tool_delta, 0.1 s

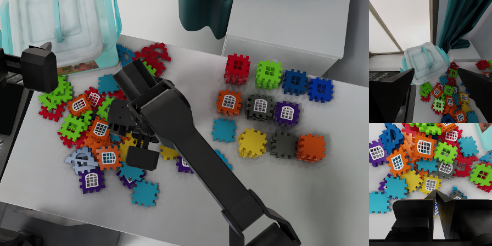R -89 734 184, -27 95 13, 20 -7 98, 0. L -267 503 268, 18 62 76, 97 1 -23, 86. Camera 785, 0 97 25, 100 0 0

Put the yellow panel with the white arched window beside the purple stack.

R500498502497497515500 L500500500
